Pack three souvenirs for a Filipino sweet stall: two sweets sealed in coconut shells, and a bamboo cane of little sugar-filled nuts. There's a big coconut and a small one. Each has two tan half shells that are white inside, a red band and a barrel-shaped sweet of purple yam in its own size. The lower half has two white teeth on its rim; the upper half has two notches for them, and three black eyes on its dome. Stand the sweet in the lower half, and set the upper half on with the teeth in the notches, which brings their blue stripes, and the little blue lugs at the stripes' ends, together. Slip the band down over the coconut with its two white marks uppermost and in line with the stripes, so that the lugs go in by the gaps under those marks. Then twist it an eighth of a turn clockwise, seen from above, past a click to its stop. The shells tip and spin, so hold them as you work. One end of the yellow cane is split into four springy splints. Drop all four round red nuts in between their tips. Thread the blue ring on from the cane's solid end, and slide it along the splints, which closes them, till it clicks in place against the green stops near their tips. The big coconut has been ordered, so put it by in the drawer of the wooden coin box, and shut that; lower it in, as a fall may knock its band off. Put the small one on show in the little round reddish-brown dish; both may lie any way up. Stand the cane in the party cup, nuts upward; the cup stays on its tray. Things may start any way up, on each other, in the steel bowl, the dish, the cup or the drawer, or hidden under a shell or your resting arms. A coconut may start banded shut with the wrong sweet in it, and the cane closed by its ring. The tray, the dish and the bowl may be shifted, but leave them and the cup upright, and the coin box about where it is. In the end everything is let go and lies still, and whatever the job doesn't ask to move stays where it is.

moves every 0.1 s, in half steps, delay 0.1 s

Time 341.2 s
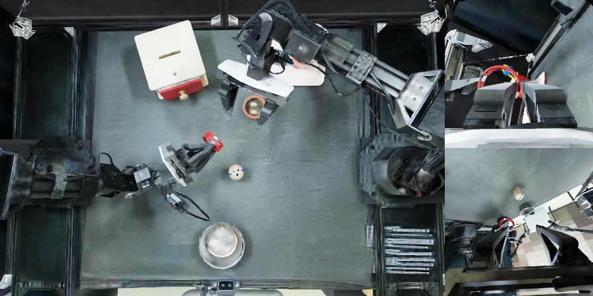C586 R508660280484572432584475453061 L497673268592497538482409538003

R450496516485498511500 L505494506511490498497
R458492513488498511500 L504492507510492496497
R470488508492500509500 L504492504507496496497
R481486503495500507500 L505492512513490496497
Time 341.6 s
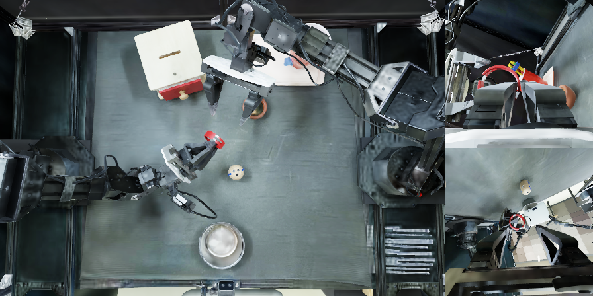C586 R502661282482566427586474455061 L498673270591494542480407530003

R489486499498500507500 L508492515519484497497
R492486500 L508492517520482498497
R493486498 L506492513519482497497
R493488498 L506490513519482497497
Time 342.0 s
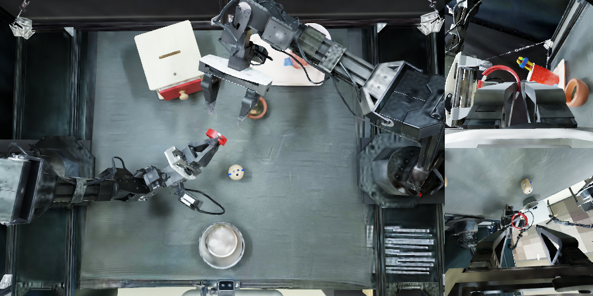C586 R501661283482566427586474456061 L499672273586489549478404516003

R493486498 L508490515519482497497
R494488500 L504492510513486496497
R496490501 L501492504506494497497
R497494500 L500494500
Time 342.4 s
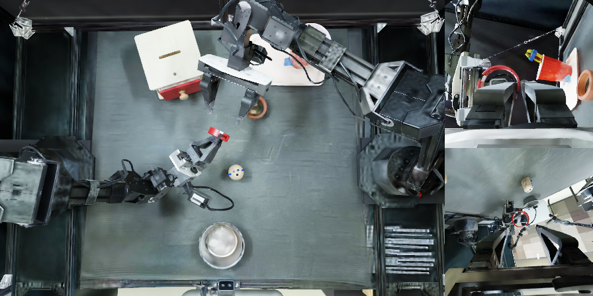C586 R500660282481565427586476456061 L500672274582484555477403505003

L499492501
L500492500
L500492500
L500494500
L500492500
L500494500
L499494501
L499494501
L499494499
L500496500
hold
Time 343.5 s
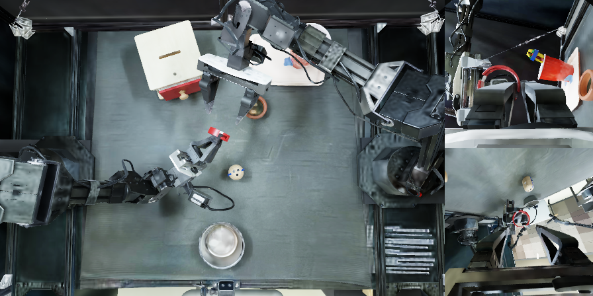C586 R500660282480565427586476456061 L500672274582483555477403505003

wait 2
R495512486
R491522475
R496522474
R496520471
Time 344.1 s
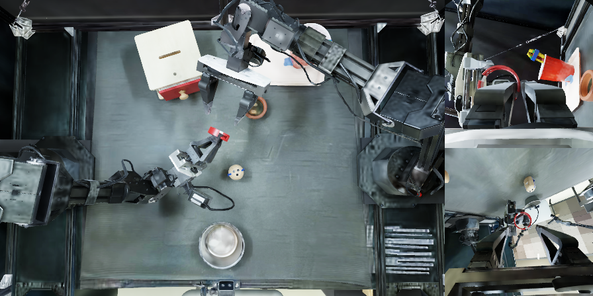C586 R499662281479565427586477454061 L500671274582483555477403505003

R497520470
R497520470
R500514476
R501512480
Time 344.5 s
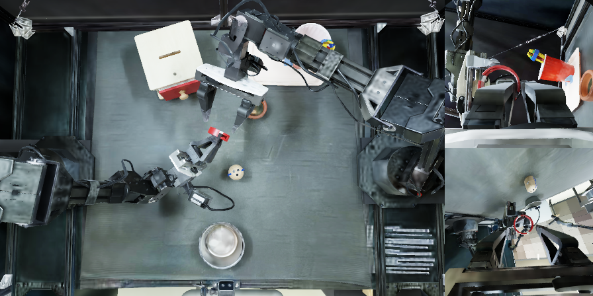C586 R498665278479565427586477454061 L500671274582483555477403505003

R501514480
R500514479
R500516476
R498516477
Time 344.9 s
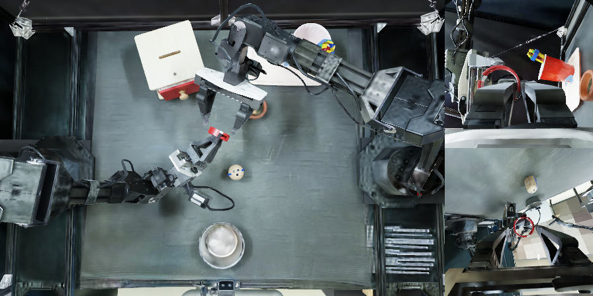C586 R498666276479565427586477454061 L500671274582483555477403505003

R501510483
R502506485
R505506490
R503504489
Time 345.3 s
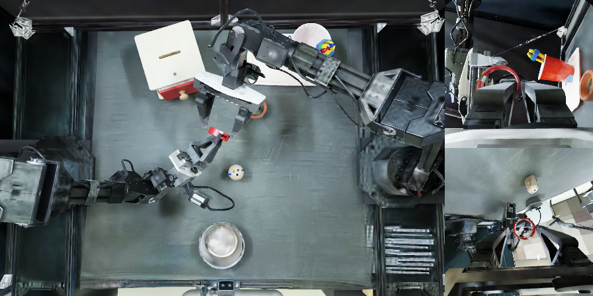C586 R497667275479565427586477454061 L500671274582483555477403505003

R505504490
R505506490
R503502492
R502500493
R502502496
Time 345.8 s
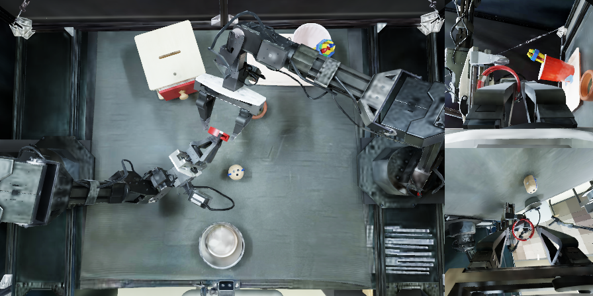C586 R498668274480565427586476455061 L500671274582483555477403505003

hold
R500502500500500500460
R499500501500500500460
R499500501500500500460
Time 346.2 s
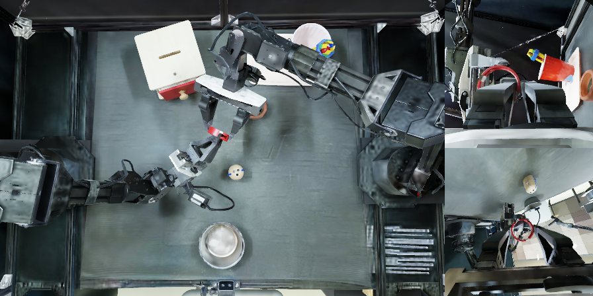C586 R498668274480565427586476455048 L500671274582483555477403505003

R500500503500500500460
R499502501500500500460
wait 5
L500500500501500499540
L500500500500500500540
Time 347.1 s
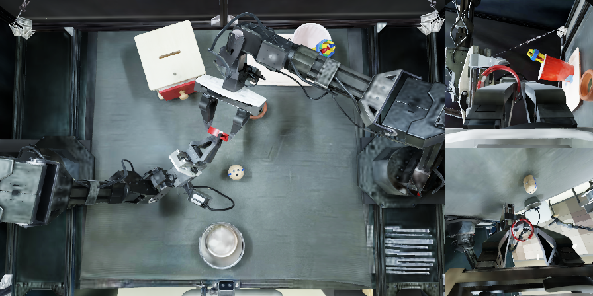C586 R498668274480565427586476455048 L500671274582483555476403505013

L499502499500500500540
L500502500500498500529
L500504500500498500516
L500502500500500500506
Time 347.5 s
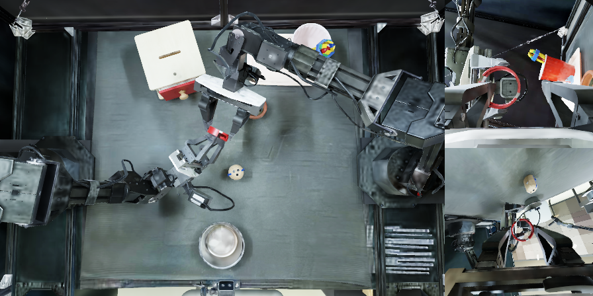C586 R498667274480565427586477455048 L500671274582483555476403505061

hold
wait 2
L490504495
L479506489
L457512476
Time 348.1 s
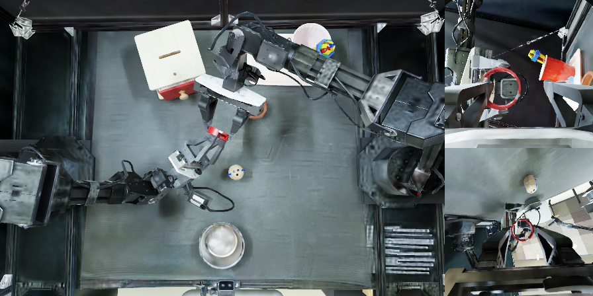C586 R498668274480565427586477455048 L499671273582482555475403505061

L441518464497500503500
L444524461486506502500
L452528470473508503500
R503502495508490506490 L459530481464510502500
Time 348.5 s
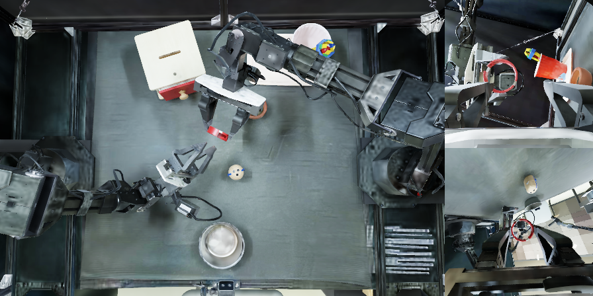C586 R498668274480565427586477455048 L491675267583487554476404514061

R506510492518480511490 L463534485460512503500
R505512485523474517490 L466532482459512502500
R505508479529470520490 L466534482459512502500
R507506478529468520490 L467536481459514502500
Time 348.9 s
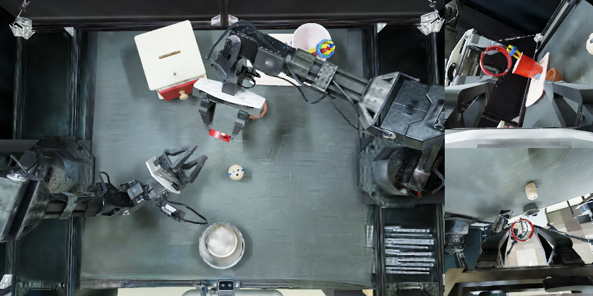C586 R499671273484572433594489467048 L486680265586500550476411540061

R508504479529470520490 L471536483460514503500
R511506479529470520490 L478536482460514503500
R511504479529470520490 L484536482460514503500
R511504482529470520490 L491538484460514503500
